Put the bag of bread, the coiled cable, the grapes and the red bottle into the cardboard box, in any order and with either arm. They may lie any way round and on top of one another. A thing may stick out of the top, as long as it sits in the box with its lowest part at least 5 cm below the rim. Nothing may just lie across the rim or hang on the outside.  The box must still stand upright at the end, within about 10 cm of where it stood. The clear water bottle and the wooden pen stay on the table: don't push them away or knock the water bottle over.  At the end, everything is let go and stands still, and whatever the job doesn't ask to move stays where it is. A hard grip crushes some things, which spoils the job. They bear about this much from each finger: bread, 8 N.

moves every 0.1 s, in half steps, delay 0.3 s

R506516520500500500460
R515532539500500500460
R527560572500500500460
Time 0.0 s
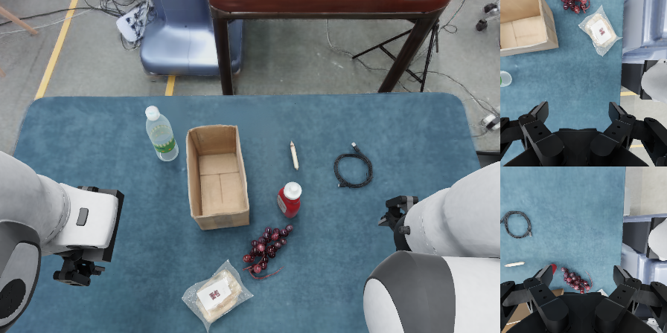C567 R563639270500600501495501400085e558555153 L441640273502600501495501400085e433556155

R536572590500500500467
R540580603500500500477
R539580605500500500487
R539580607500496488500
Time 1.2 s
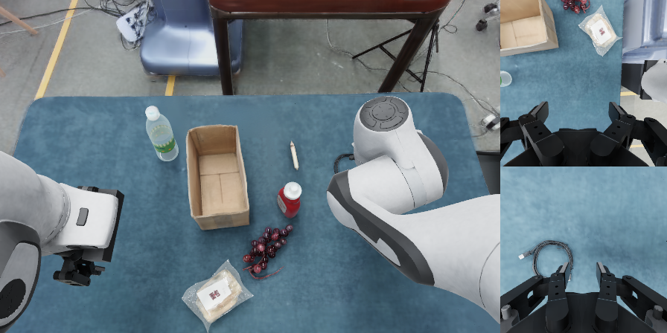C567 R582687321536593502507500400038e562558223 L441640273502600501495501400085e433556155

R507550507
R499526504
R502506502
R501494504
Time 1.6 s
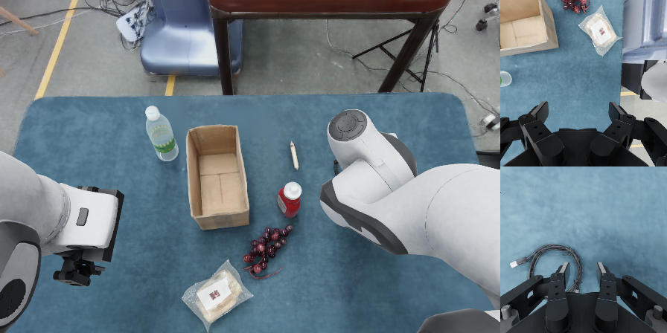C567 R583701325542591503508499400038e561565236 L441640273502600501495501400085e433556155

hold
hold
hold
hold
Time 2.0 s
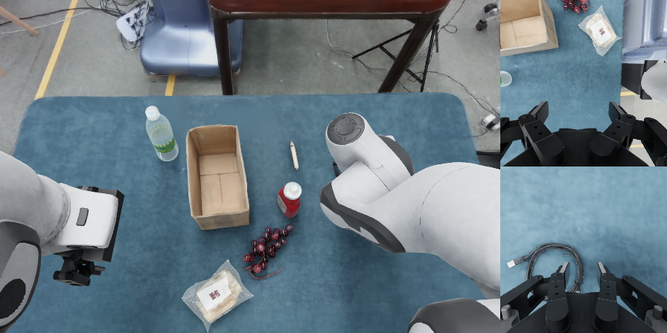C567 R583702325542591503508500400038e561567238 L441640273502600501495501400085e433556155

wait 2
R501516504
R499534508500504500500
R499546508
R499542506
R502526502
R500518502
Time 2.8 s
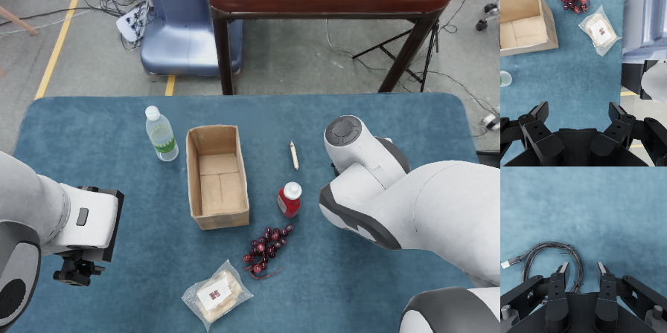C567 R583708326542591502506499400038e561569240 L441640273502600501495501400085e433556155

R500510502500500500462
R500506502500500500462
R502500502500500500466
R500498502502500500475
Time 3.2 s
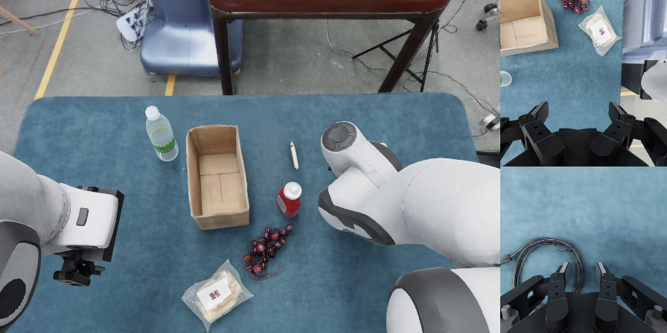C567 R583713326542591502506499400035e561572243 L441640273502600501495501400085e433556155

R500500502500500500485
R500500500500500500493
R500500500500500500493
R498500500500500500493
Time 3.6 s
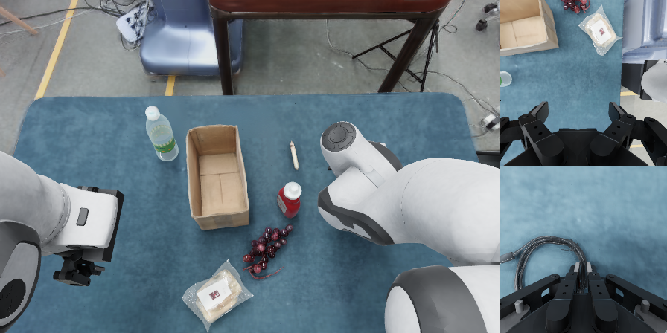C567 R583713326542591502506500400008e561572244 L441640273502600501495501400085e433556155

hold
R500476500
R500454500
R496438497
R493444495
R473444491
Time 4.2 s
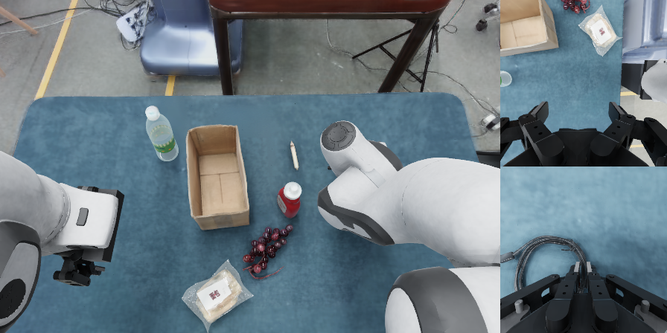C567 R583709327542591502506500400008e561571242 L441640273502600501495501400085e433556155

R455434490
R423416486
R408412483
R400416481
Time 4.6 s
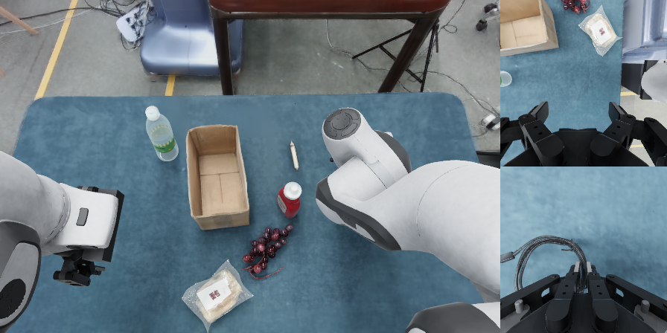C567 R578696326542591503506500400008e559564234 L441640273502600501495501400085e433556155

R402420479
R400424481
R395426484
R387436483498502502493
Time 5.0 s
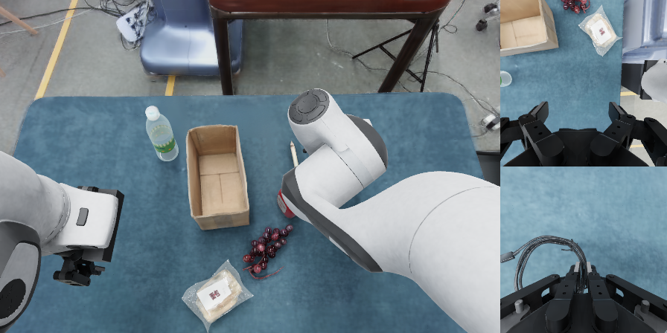C567 R558678323542591503506500400008e555558224 L441640273502600501495501400085e433556155

R385446482497500506493
R381464484491498517493
R381478486487498524493
R378490487484496532493
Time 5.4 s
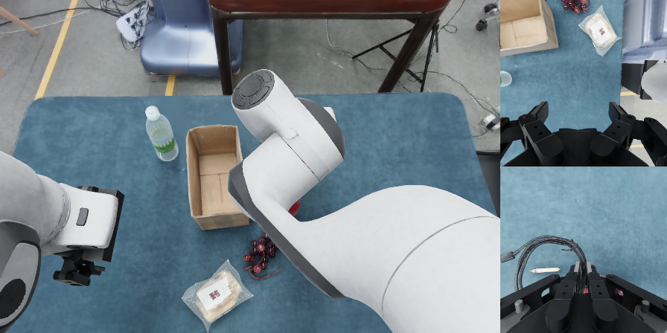C567 R534664319541591502507499400008e550556219 L441640273502600501495501400085e433556155

R370496486483494534493
R379494485486496530493
R390492487489496524493
R422494491493498517493
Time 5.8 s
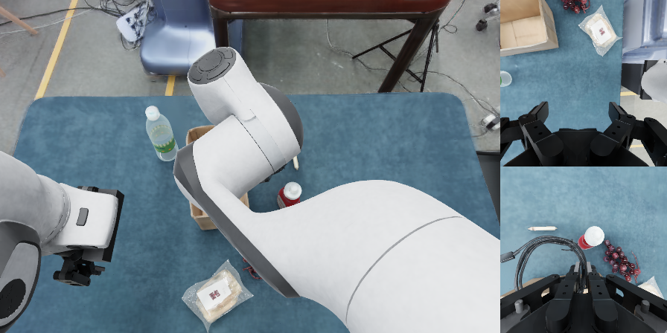C567 R507662316520598494511491401008e547557220 L441640273502600501495501400085e433556155

R446498494494500511493
R478498500
R492498500
hold
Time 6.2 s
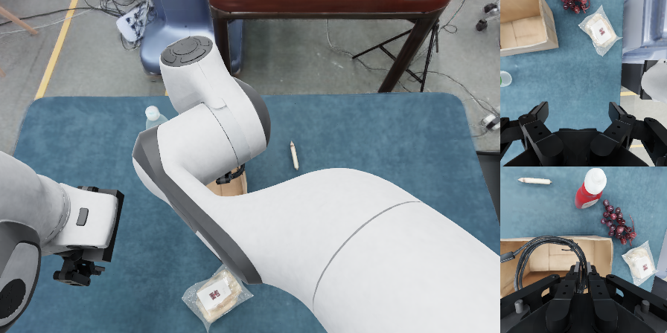C567 R490661314507599488514487402008e544559224 L441640273502600501495501400085e433556155

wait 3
R493518505506494501493
R486540510512488502493
R489576506510492502493
R496596501
